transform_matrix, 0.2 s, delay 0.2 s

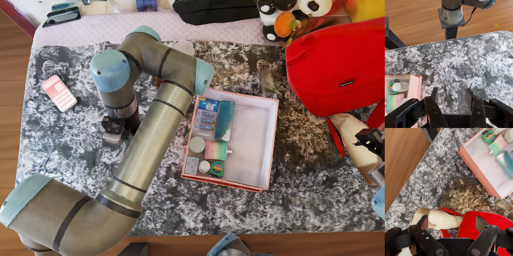R 396 -500 397, 9 -11 -99, 79 61 0, 88. L 466 141 301, -34 6 -94, 21 98 -1, 54. Camera 328 -37 1097, 21 0 -98, -2 -100 0
right matrix: -0.602 0.794 0.088 0.396 0.786 0.608 -0.114 -0.500 -0.144 0.000 -0.990 0.397; gripper: 0.088
left matrix: -0.919 0.207 -0.336 0.466 0.198 0.978 0.063 0.141 0.342 -0.009 -0.940 0.301; gripper: 0.054

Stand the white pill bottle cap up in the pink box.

right matrix: -0.602 0.793 0.089 0.396 0.785 0.609 -0.116 -0.500 -0.146 0.000 -0.989 0.397; gripper: 0.087
left matrix: -0.981 -0.029 -0.191 0.435 -0.025 0.999 -0.026 0.262 0.192 -0.020 -0.981 0.338
